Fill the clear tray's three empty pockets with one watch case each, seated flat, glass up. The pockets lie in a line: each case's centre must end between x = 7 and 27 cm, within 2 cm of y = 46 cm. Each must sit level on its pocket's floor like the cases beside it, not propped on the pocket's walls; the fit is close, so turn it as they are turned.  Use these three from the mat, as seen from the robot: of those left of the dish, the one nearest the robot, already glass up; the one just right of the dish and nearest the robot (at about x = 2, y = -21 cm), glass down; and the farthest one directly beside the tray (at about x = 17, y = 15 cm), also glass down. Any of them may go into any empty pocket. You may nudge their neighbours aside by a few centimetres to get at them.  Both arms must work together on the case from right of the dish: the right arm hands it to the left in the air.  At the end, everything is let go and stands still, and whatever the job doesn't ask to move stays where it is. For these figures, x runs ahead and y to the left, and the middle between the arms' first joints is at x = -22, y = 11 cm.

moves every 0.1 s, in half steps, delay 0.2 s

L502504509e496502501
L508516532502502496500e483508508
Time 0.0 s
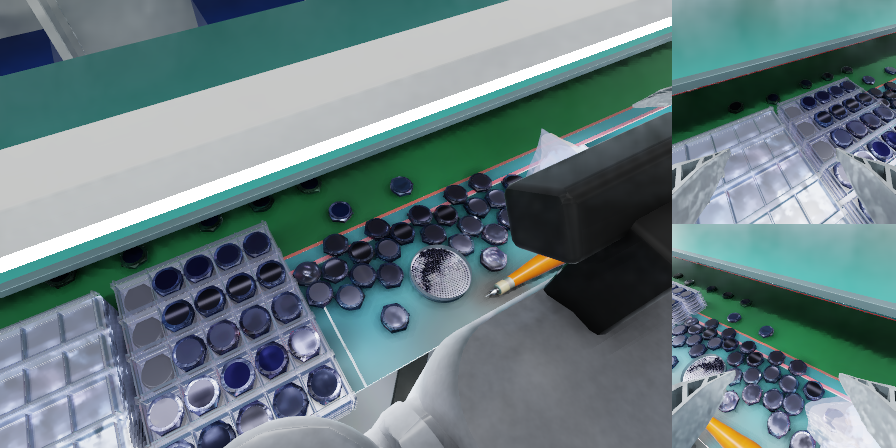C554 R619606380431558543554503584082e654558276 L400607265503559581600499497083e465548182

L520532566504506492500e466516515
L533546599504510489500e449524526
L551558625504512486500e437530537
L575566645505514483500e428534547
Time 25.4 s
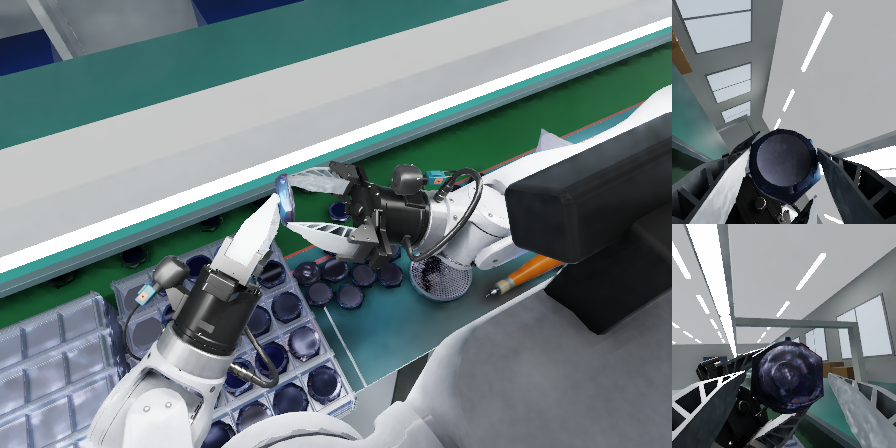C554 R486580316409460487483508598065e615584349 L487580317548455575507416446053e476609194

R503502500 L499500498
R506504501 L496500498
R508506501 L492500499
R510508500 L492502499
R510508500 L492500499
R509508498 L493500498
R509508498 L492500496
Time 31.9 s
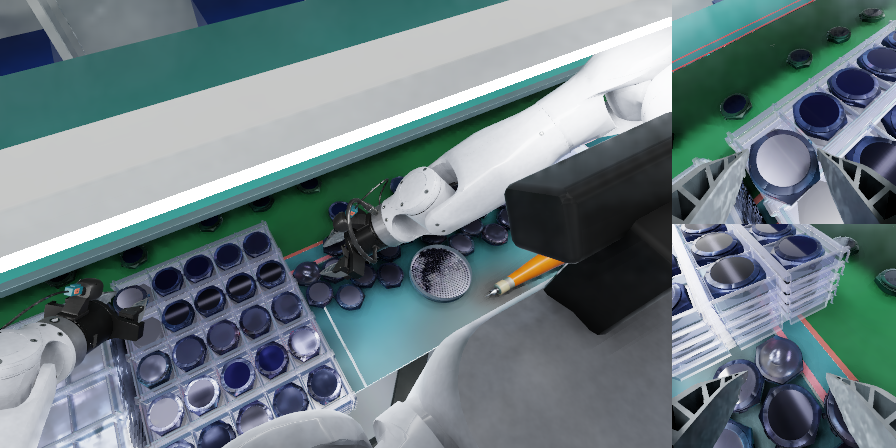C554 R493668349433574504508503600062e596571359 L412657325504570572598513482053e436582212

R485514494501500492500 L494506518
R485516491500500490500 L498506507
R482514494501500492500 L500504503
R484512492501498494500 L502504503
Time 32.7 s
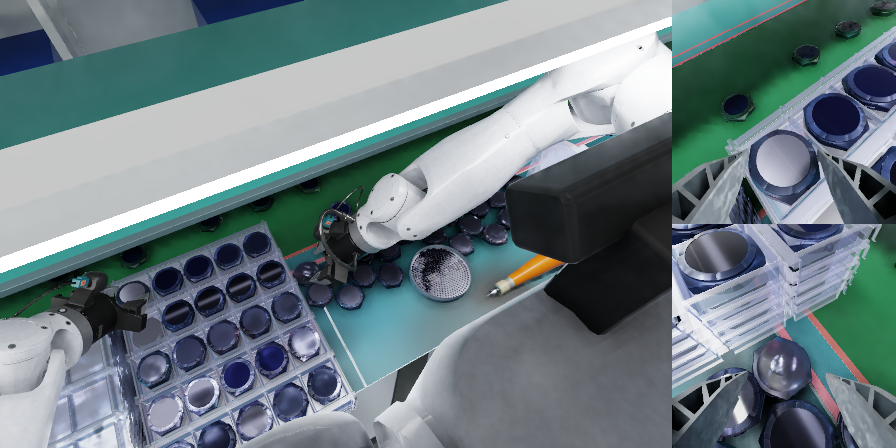C554 R488674348441581505509500600062e585573360 L410660328503570571598513483053e437589215

R491508495500500497500 L511498507
R492510496 L507500505502500496490
R492508496 L504500505504500492490
R493508495 L502500503505502491490
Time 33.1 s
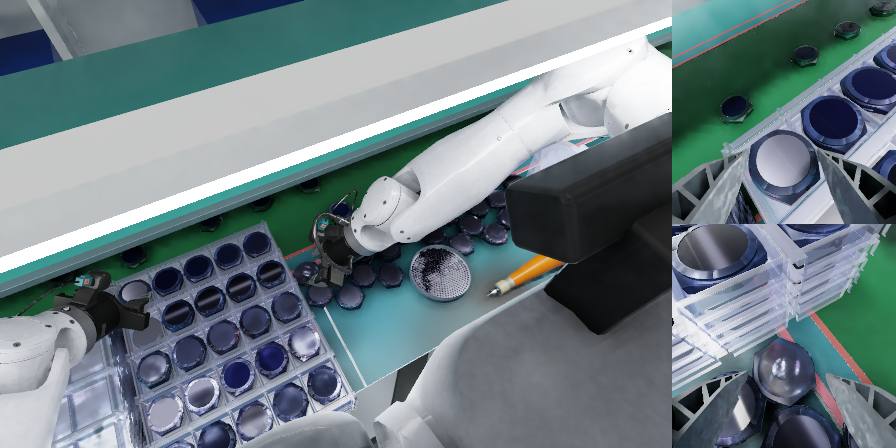C554 R486675348443582506509500600062e583574360 L411660329503570571598513483053e437589215

R493506498 L502500503504502492490
R493506498 L502500503504500492490
R492506496 L502500503503500495490
R493506495 L502500503503500495490
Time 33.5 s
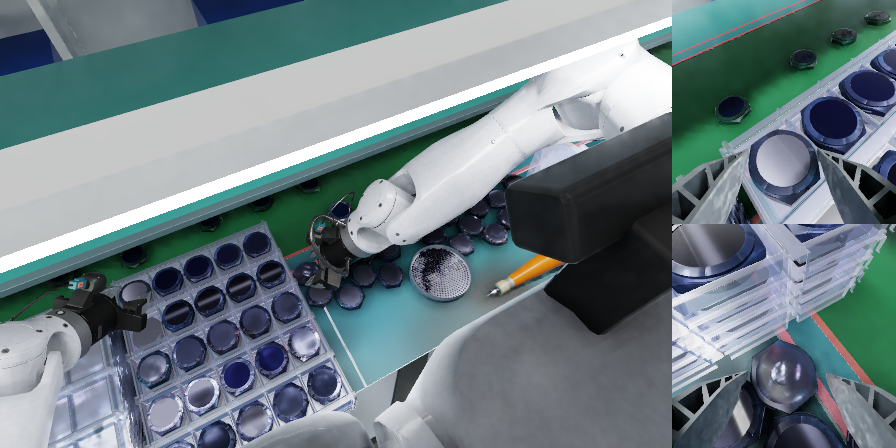C554 R485677348443582506509499600062e581575359 L411661329507568573598508482053e438590216

R492506496 L502500503503500495490
R493508498 L501500502503500495490
R493506495 L503500500502500493490
R493506495 L503502500502500493490
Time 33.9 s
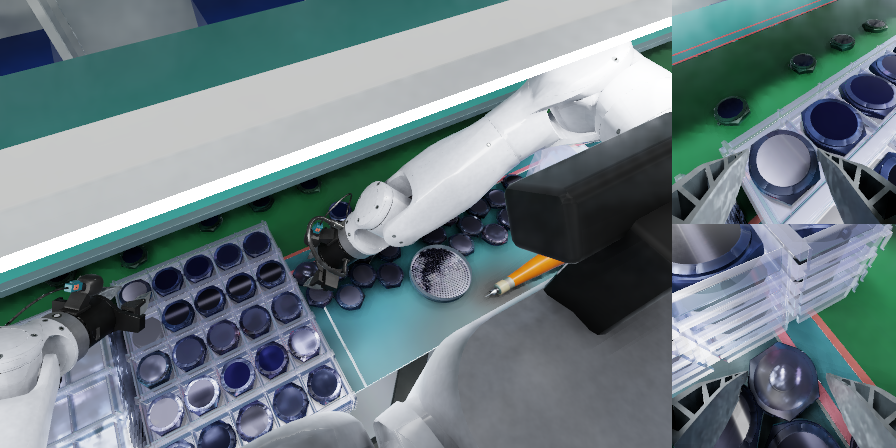C554 R484678348443582506509499600062e580576359 L411661329509566574598506483053e438591216

R495506497
R498504497
R501504494
R501502494
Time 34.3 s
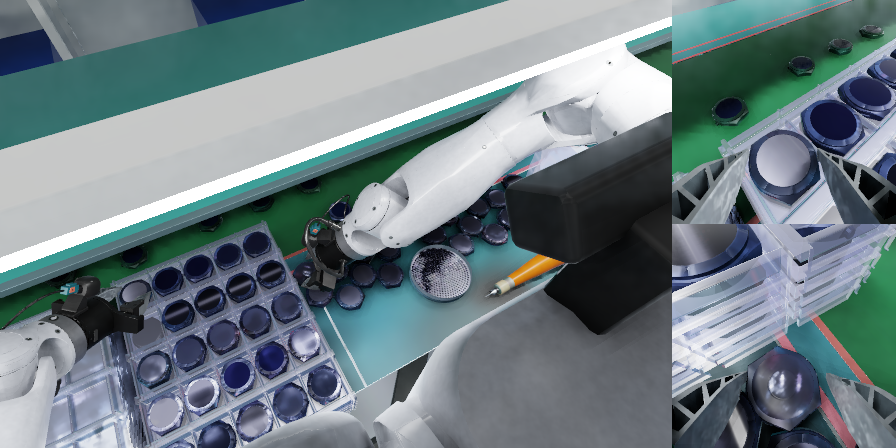C554 R483679348443582506509499600062e579577359 L411661329511565575598503483053e438592216

R501502494
R502502496
R502502496
R500502497
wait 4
R502502499499500498460 L501500502500500500514
R502502499499500498460 L501500502500500500505
R502500503500500500460
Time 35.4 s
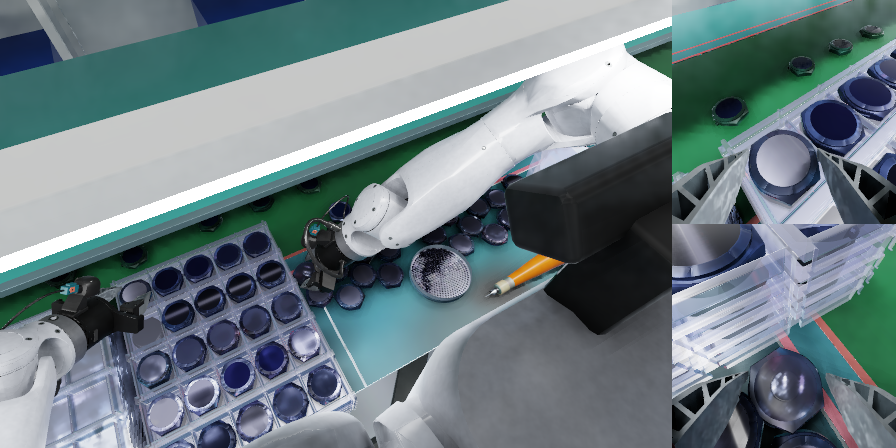C554 R483679348443582505509500600058e579577359 L411661329511565575598503483054e438592216

R501500502500500500460 L504500502
R501500502500502500460
hold
hold
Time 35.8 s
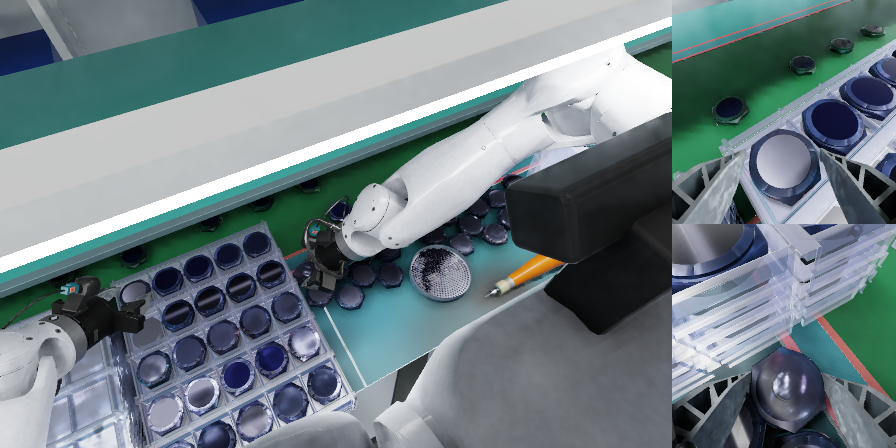C554 R483679347443582505509500600054e579577359 L410661329511565575598503483057e438592216

R501494502 L502492496
R501486502 L501486494
R498480501 L501486494500500500512
R495476504 L494490492500500500512
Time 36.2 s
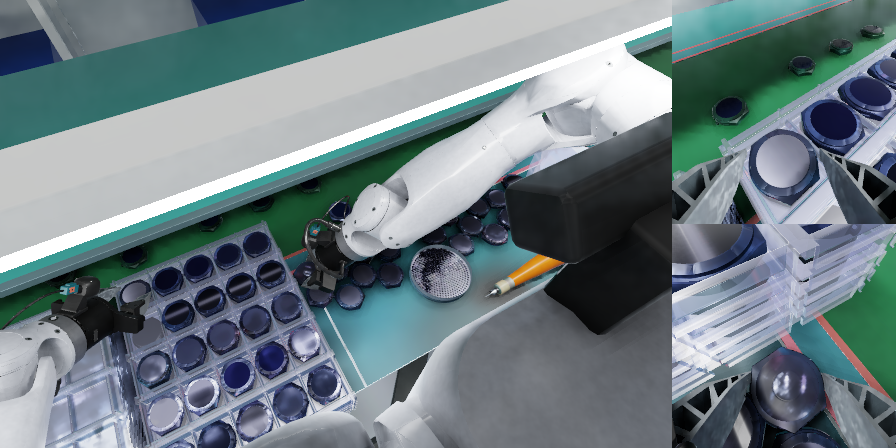C554 R484679347443582505509500600054e579577359 L411660329512565575598503483057e438592216

R494472505 L490492490498498501507
R495472504 L488492492
R493478503 L492496493
R494480505 L491498495
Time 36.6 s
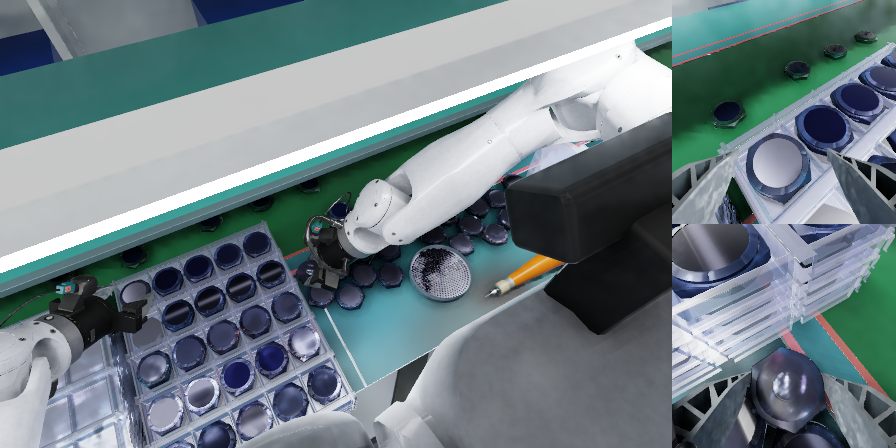C554 R485677347444583505509501600054e581575359 L412658328513564575598502482069e438590215

R495478504 L491498495
R495478504 L491496495
R494478505 L492498496
R494480505 L492498496
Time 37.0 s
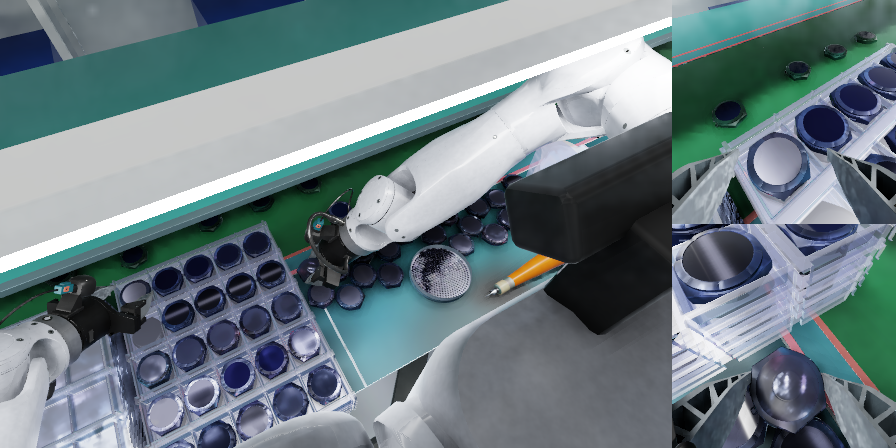C554 R486674347444583505509501600054e582574360 L412657328512565575598502482069e437589214

R494480505 L492498496
R494480502 L491498495
R493480503 L493498498
R493480503 L496496498
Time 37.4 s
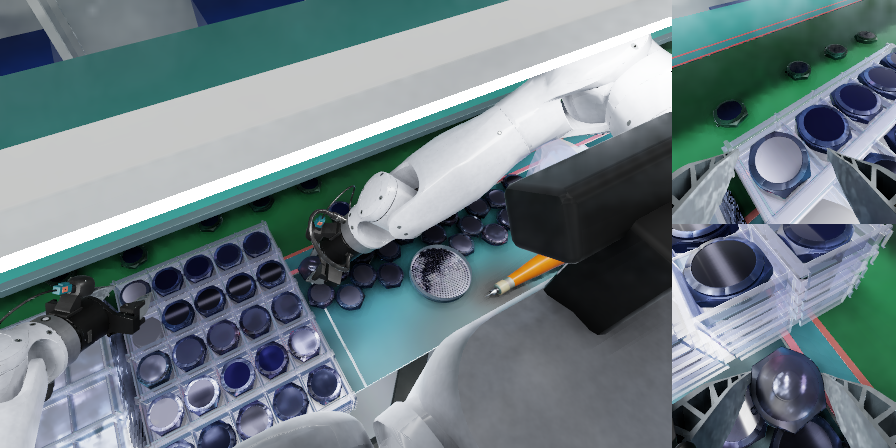C554 R486673347444583505509501600054e583572360 L411657327512565575598502482069e437588214

R494480505 L496496498
R495480504 L496498498
R495482504 L498498497
R494482505 L498498497
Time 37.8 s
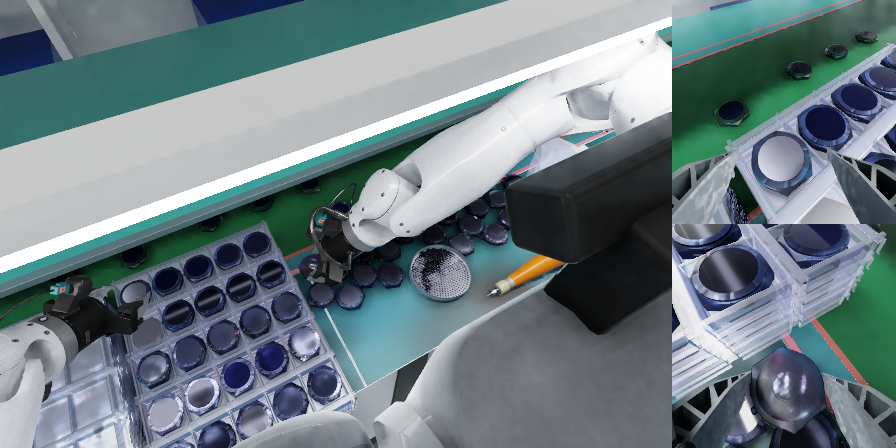C554 R487671347444583505509501600054e584571360 L411657327512565575598502483069e437588214

R494480505 L499498498
R493480503 L499498498
R493484503
R493488503
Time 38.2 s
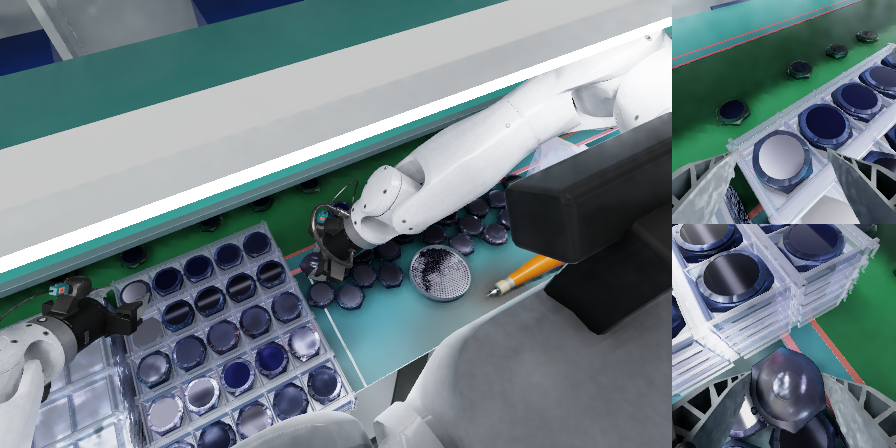C554 R487669347444583505509501600054e585570360 L411656327511565575598503483069e437587214

R493490503
R493490503
R491490502
R493492503
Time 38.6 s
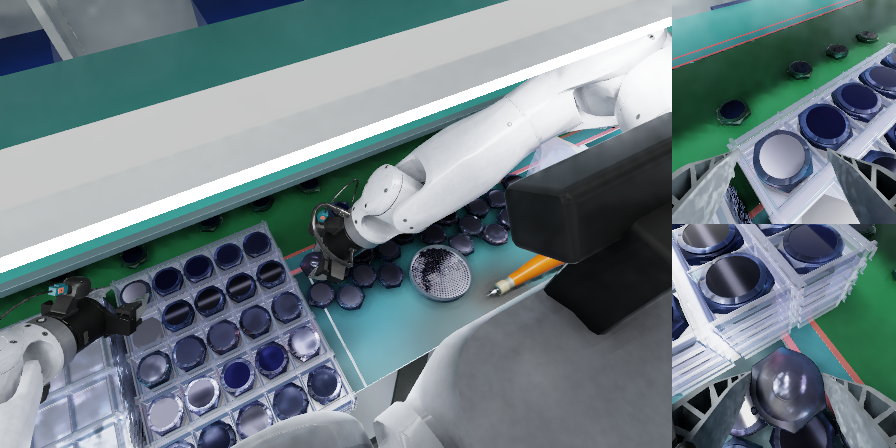C554 R487669347444583505509501600054e586570360 L410656326511565575598503483069e437587214

R496496501
R497498500
hold
hold
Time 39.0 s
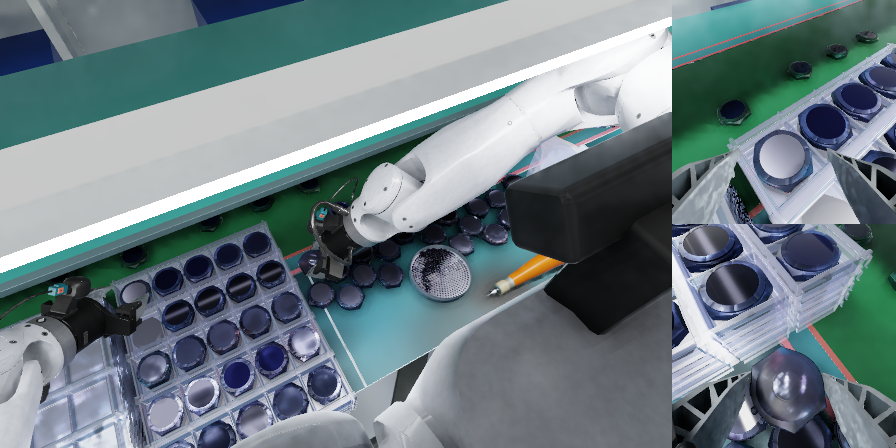C554 R487668347443582505510500600054e586570360 L410656326511565575598503483069e437587214

R503498495496500498490e503498500
R518498478482504499490e516496500
R533492455464510500490e537494498
R548482439447516501490e556492496
R550460424434520507490e572490491
R543432422426526513490e583488485
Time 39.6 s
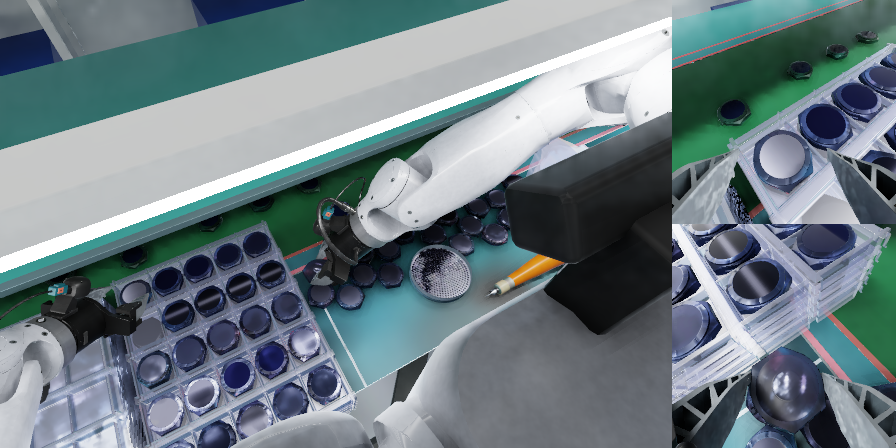C554 R490666340443582491514520597054e591569360 L410656326511565575598503483069e437587214

R531400429419530521490e592488478
R517368448418534529490e596488469
R510346477419540536490e595490462
R508332507423544541490e593490456
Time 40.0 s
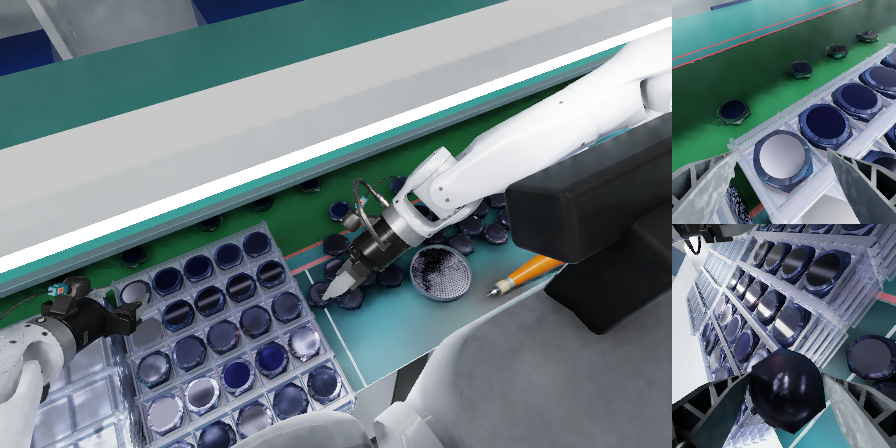C554 R496648323429559461523571566054e606567356 L410656326511565575598503483069e437587214

R512332537431546545490e587492451
R519340559441546545490e575496450
R528362570448542541490e567498452
R532388569460536537490e552500459
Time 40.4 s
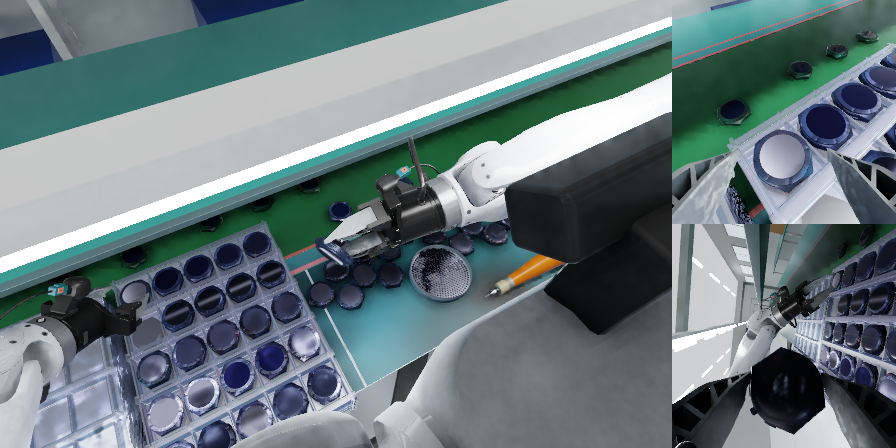C554 R497612325406511467507599512054e623565348 L410656326511565575598503483069e437587214

R531422558473528527490e538500467
R522456534484516515490e524500478
R510484513494506505490e510500490
R504498502
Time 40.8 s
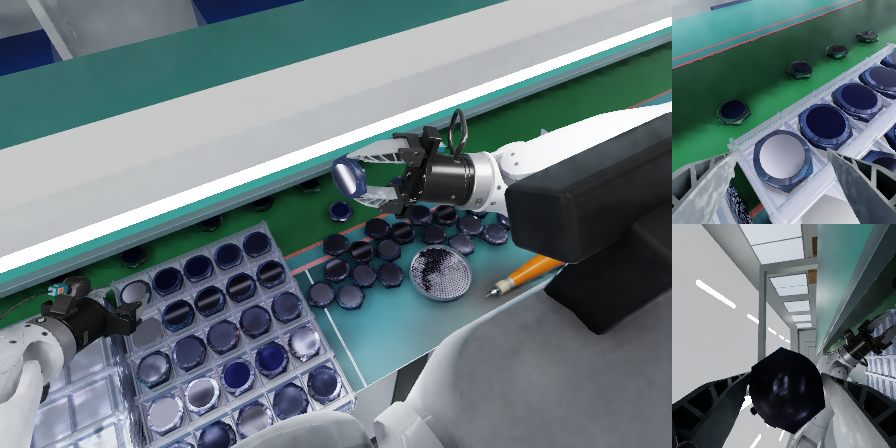C554 R502591338402482491483598487054e633565341 L410656326511565575598503483069e437587214

hold
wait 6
L536498513507506492500e506512501
L633488542524520473500e520540499
L749460568546534448500e542574498
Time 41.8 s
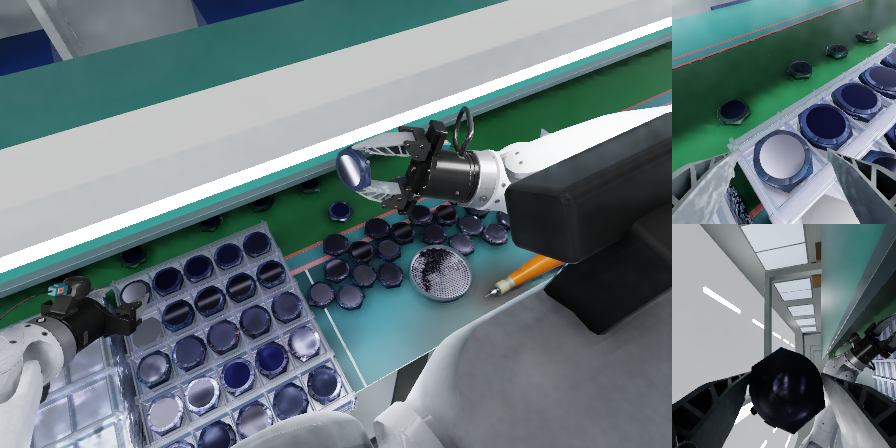C554 R503590339402481492482597486054e634564340 L411656327512564576598502482069e438589214

L823404567563544432500e564600497
L704428534541528455500e546564499
L687384517548524451500e556564499
L716300501574526436500e581580499
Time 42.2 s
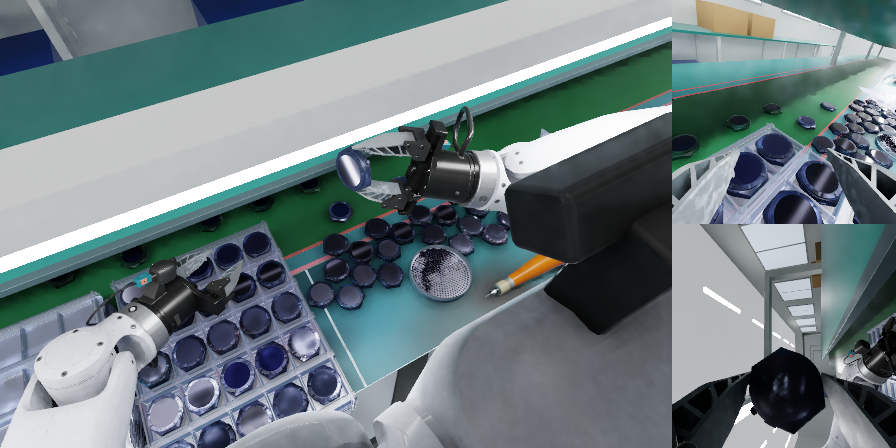C554 R503590339402481492482597486054e634564340 L458644338547527584588480457069e446601213

L652360491549518456500e563558499
L599364477544512462500e560546501
L587336464553510458500e568546502
L565370463542506466500e557536501
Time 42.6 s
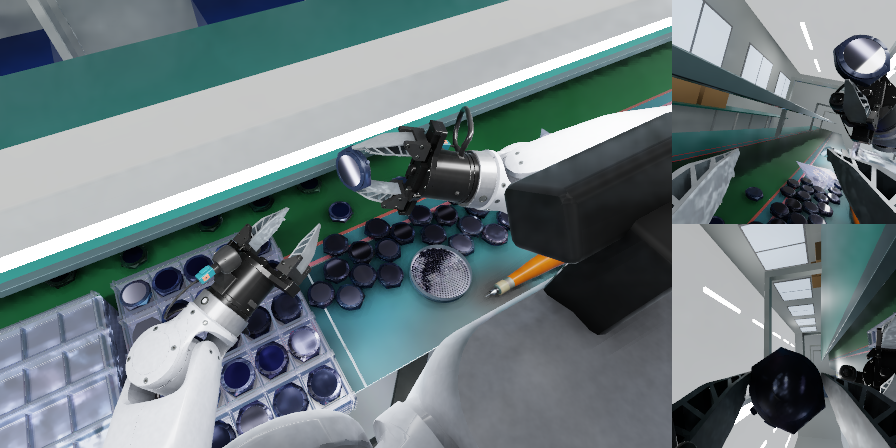C554 R503590339402481492482597486054e634564340 L491614338560477577572474436069e458613213

L523448484517502486500e526514500
L506490498
hold
hold
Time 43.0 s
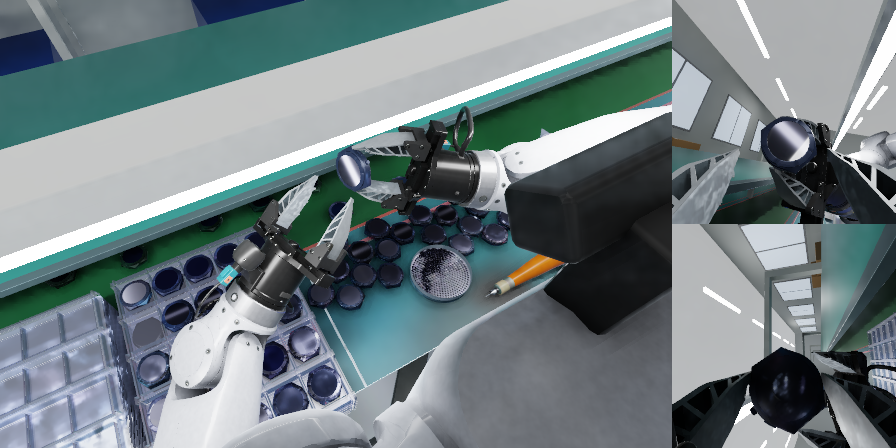C554 R503590339402481492482597486054e634564340 L500594333556450566565477428069e466619213

hold
L509492505500496500500
L516486510500492503500
L523482510501494504500
L516486508501496502500
L509490505
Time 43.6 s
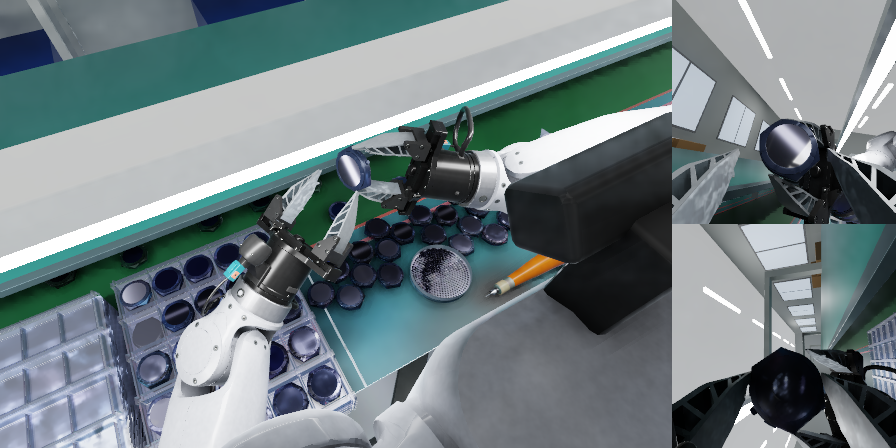C554 R503590339402481492482597486054e634564340 L502592335554451568568478430069e467619213

L507494505
L507494505
L505494506
L505494506
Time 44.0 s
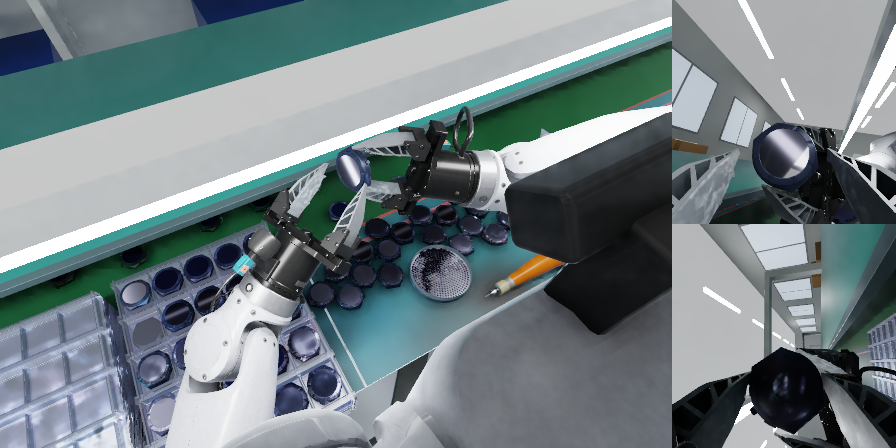C554 R503590339402481492482597486054e634564340 L504591336553451569569478431069e468620214

L505494506
L507494505
L505496503500500500460
L503498500500500500460
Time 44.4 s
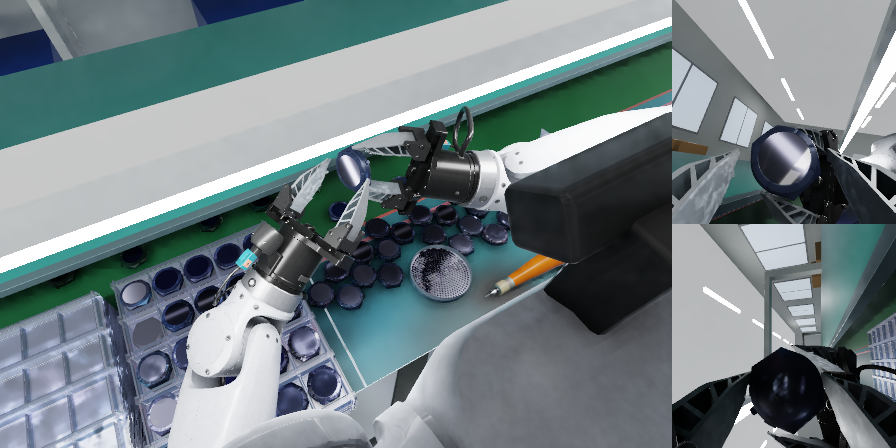C554 R503590339402481492482597486054e634564340 L505590337553451569569478431069e468621215

L500500500501500502460
L502500499501500502460
L502500499500500500460
L500500500500500500460
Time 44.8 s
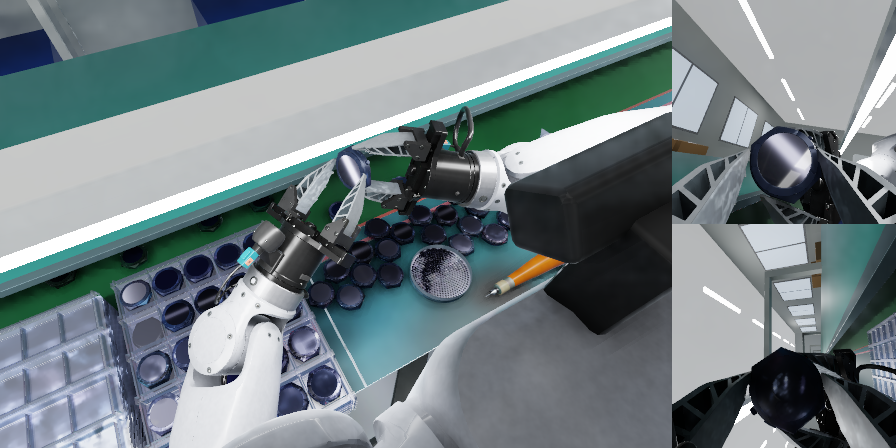C554 R503590338402481492482597486054e634564340 L505589338553451569569478431052e468621215

hold
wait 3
R500500500500500500514
R500500500500500500513
R500500500500500500510
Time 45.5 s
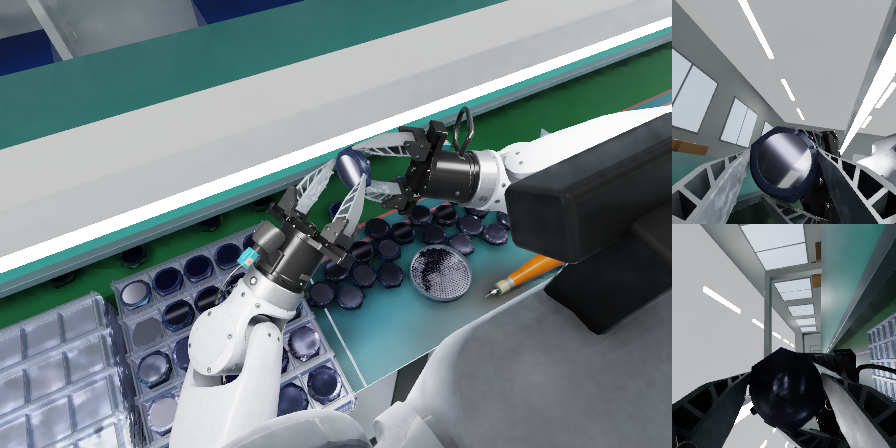C554 R503590338402481492482597486054e634564340 L505589338553451569569478431052e468621215

hold
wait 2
R503500500 L499498498
R506502501 L496498495
R508502501 L493498495
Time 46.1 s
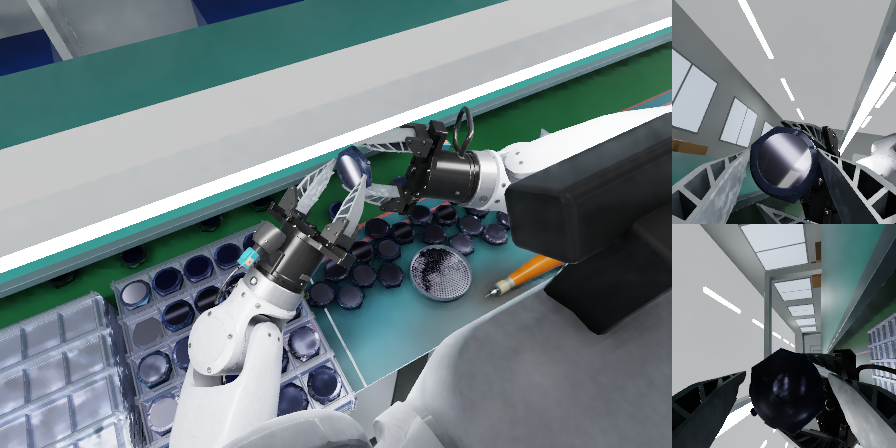C554 R503590339402481492482597486065e634564340 L505589338553451569569478431052e468621215

R510502503 L493500495
R510500503 L495500494
R510500503 L495500494
R508500501 L495498494
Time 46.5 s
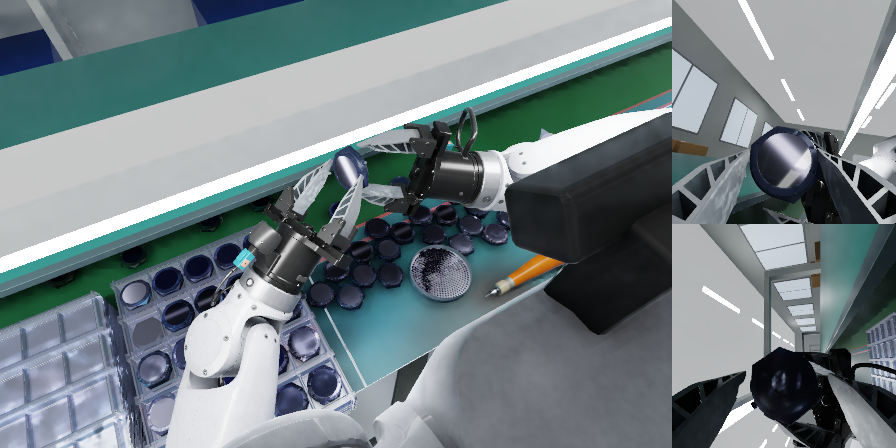C554 R505591339402481492482597486065e635565338 L504589337553451569569478431052e468620214

R510500500 L495498494
R508500501 L496498495
R504500502
hold
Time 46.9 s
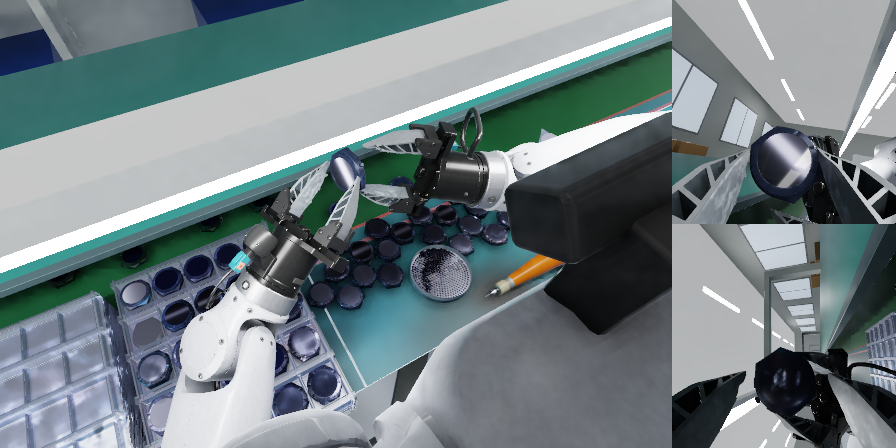C554 R506591339402481492482597486065e636565337 L503589336553451569569478431052e467620213

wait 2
L491518502494498505490e494492492
L465568507477492516490e483478475
L427634507454486532490e468454457
L384684493437480546490e455432444
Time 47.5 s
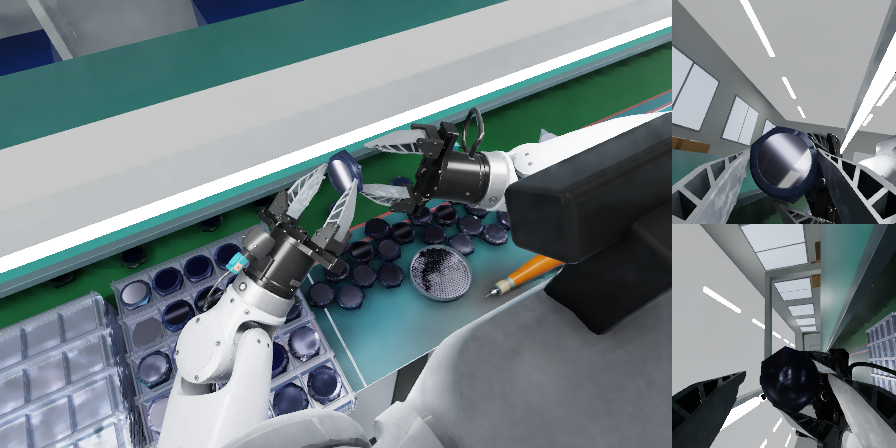C554 R507591339402481492482597486065e637565337 L502592336554455571571477433052e466617212

L343708467427476556490e445412444
L308706439422474562490e439396452
L283676417423476567490e434388468
L278630408428480567490e436388487
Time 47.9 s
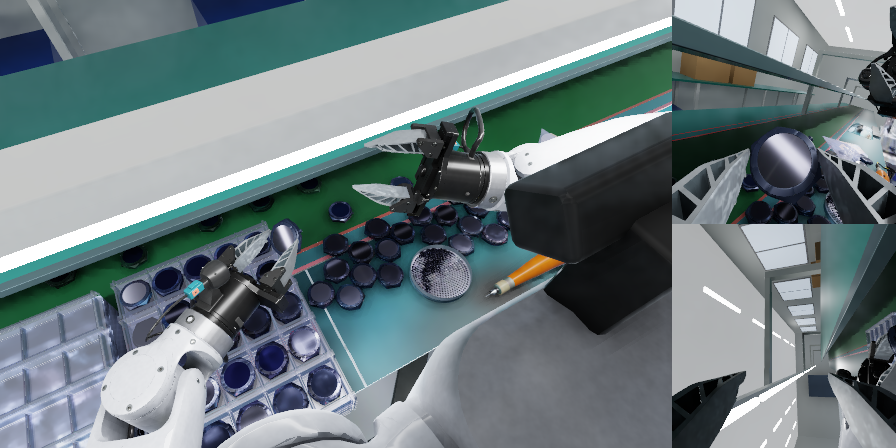C554 R507591339402481492482597486065e637565337 L476629333548511587587478455052e457604202

L290582417439482564490e441398503
L321542436452486556490e450414514
L367516458465492543490e462438520
L420504477480496526490e477464516
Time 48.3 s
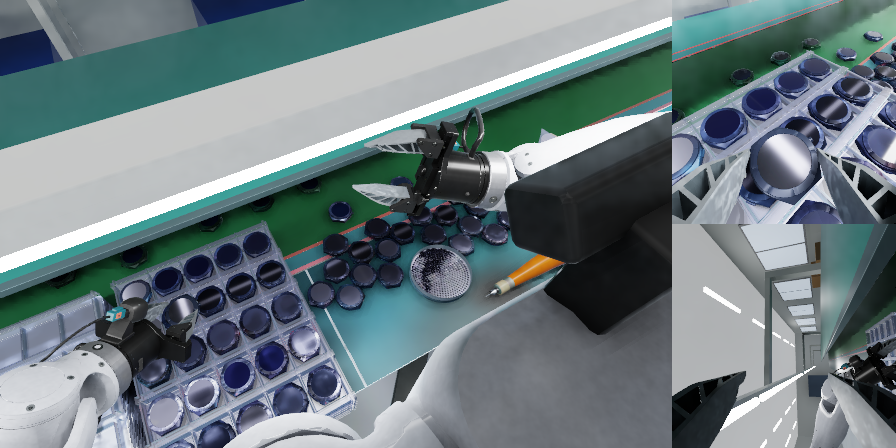C554 R507591339402481492482597486065e637565337 L432653316516566573597505474052e445584200

L468500492493498511490e491484507
L492502496
hold
hold
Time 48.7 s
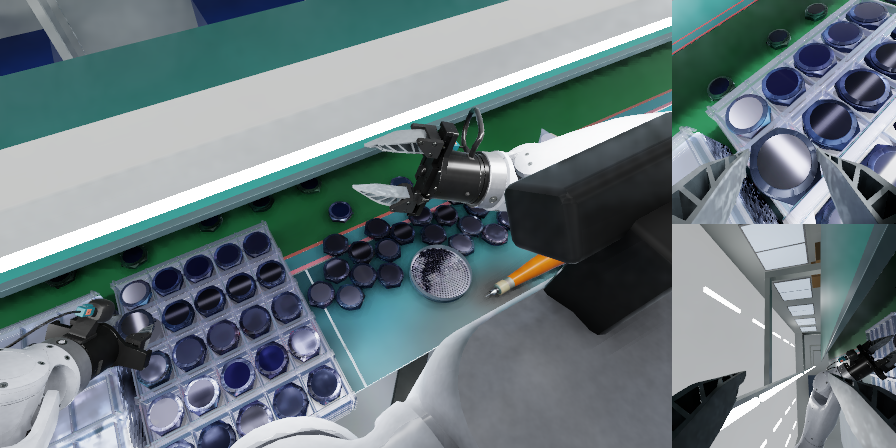C554 R507591339402481492482597486065e637565337 L418654312503576565596517476052e441576202

hold
L498512501496500501490
L498524504494498502490
L498526507
L501520504
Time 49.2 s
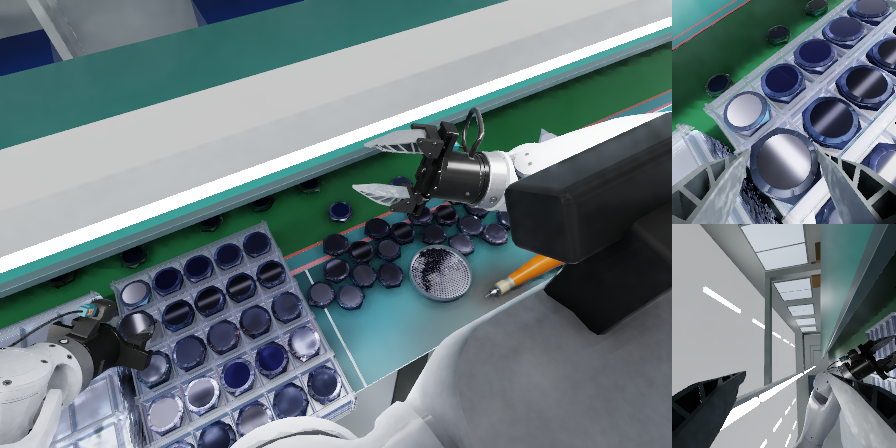C554 R507591339402481492482597486065e637565337 L418656312502577563596517476052e440575203

L498516501
L502510503
L508504507
L508502507505500493490
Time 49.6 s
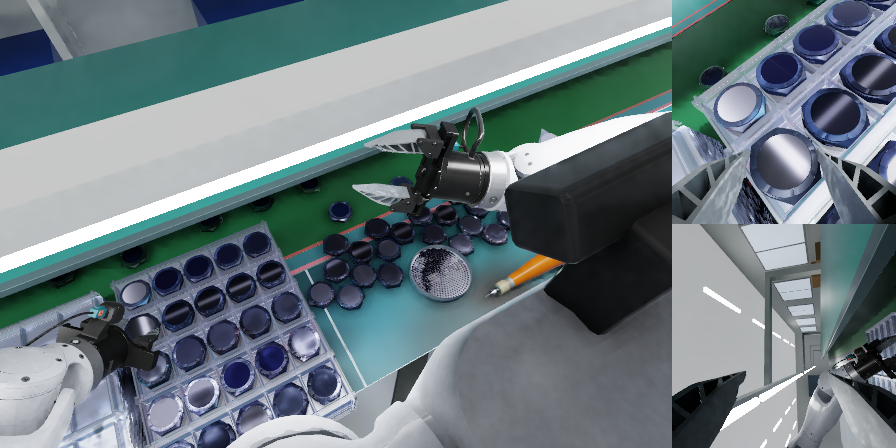C554 R507591339402481492482597486065e637565337 L419660312501578563596517476052e437572206

L502504503507500487490
L500504500508500484490
L499504498508502484490
L499504498504502489514
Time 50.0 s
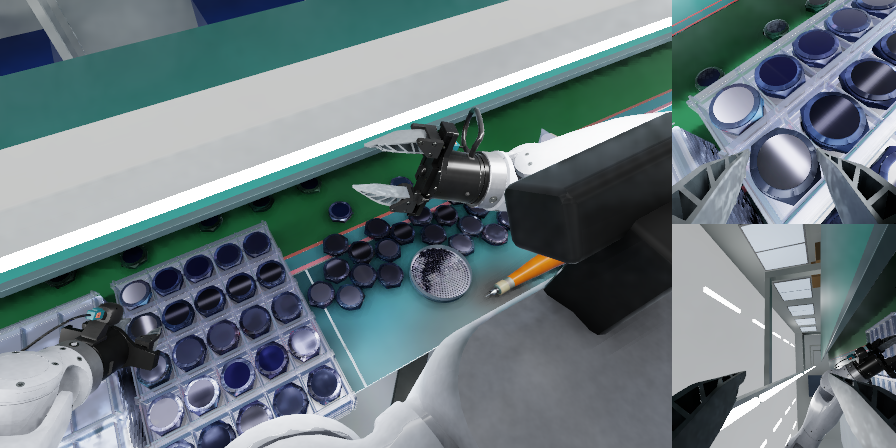C554 R507591339402481492482597486065e637565337 L419661313506576565597512477052e436571208

L499502498500500497506
hold
hold
hold
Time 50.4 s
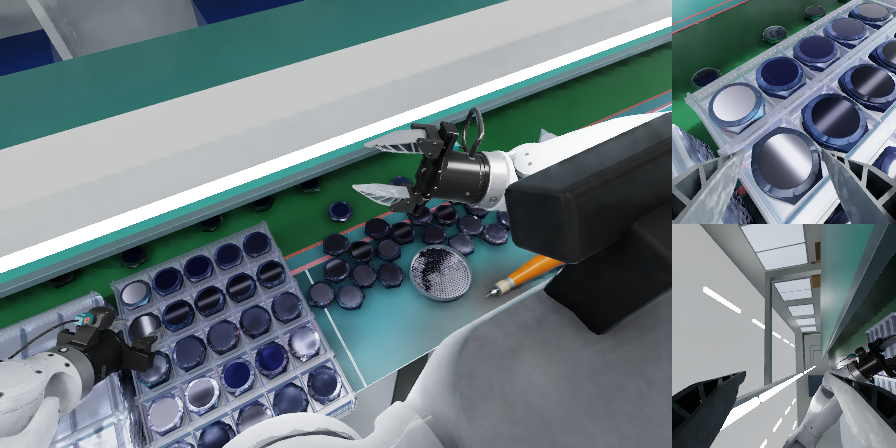C554 R507591339402481492482597486065e637565337 L419661313510573567597507477059e435570209

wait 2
L500494497
L501488494
L498478491502500499511
L498474488502500499511
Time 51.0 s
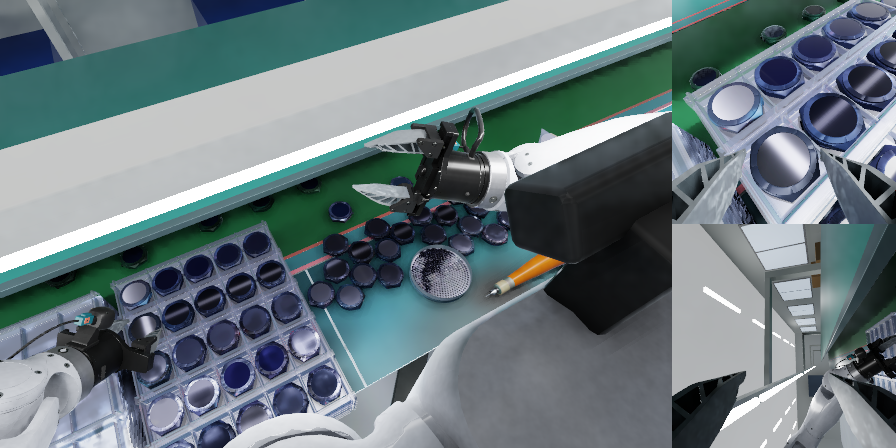C554 R507591339402481492482597486065e637565337 L419660313511574567597507477058e436572208

L496472488503498500507
L496474488
L497484493
L497482493
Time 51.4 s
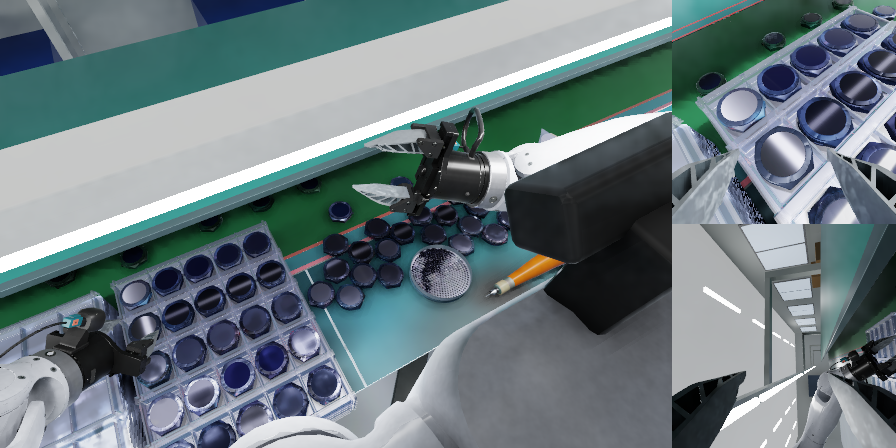C554 R507591339402481492482597486065e637565337 L419656310511573567597507477069e440576202

L498478488
L497474487
L497474487
L497482493
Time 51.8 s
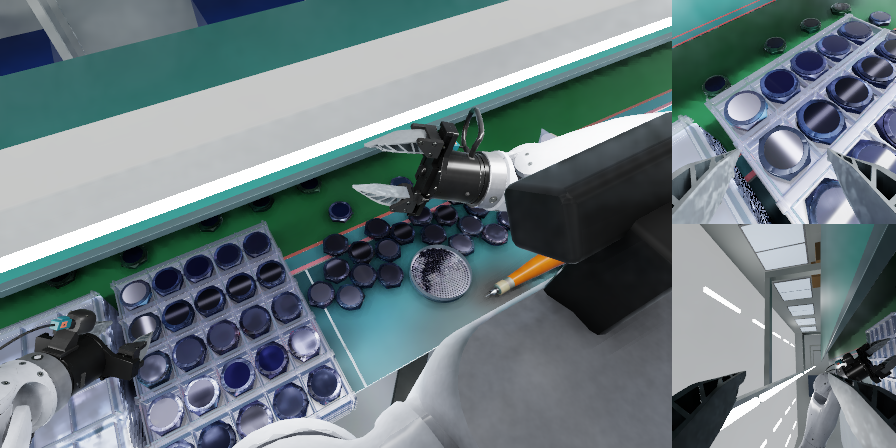C554 R507591339402481492482597486065e637565337 L419652308511573567597507477069e443577199

L499492498
L500500500
hold
hold
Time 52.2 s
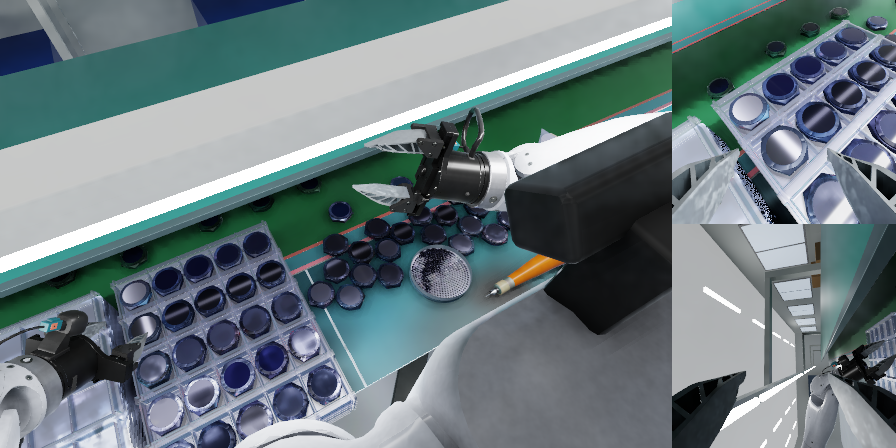C554 R507591339402481492482597486065e637565337 L418649307511573568597507477069e445578197

hold
hold
hold
hold
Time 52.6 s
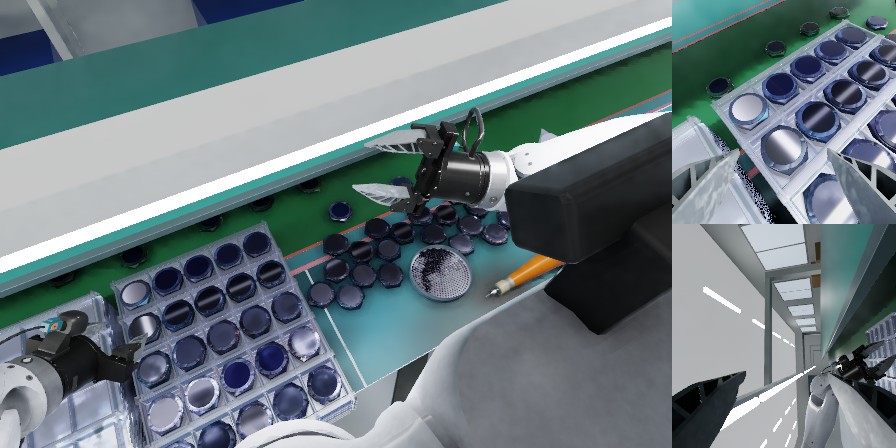C554 R507591339402481492482597486065e637565337 L418649307511573568597507477069e445578197

hold
hold
hold
hold
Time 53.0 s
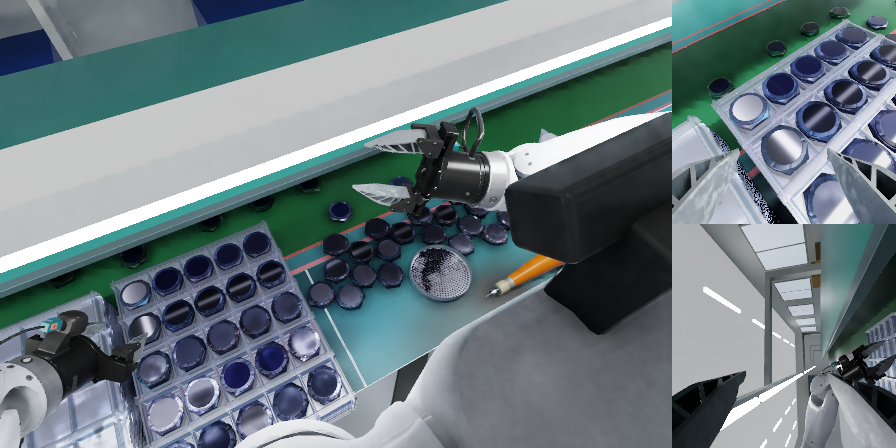C554 R507591339402481492482597486065e637565337 L418649307511573568597507477069e445578197

hold
hold
hold
hold
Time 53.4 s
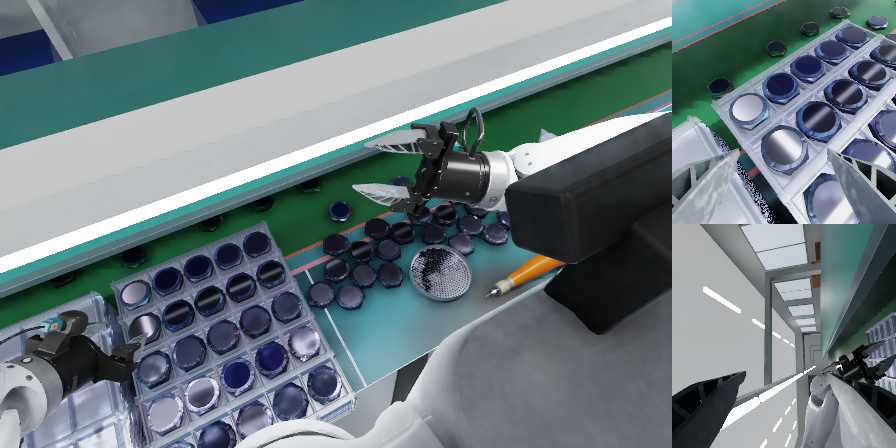C554 R507591339402481492482597486065e637565337 L418649307511573568597507477069e445578197

done
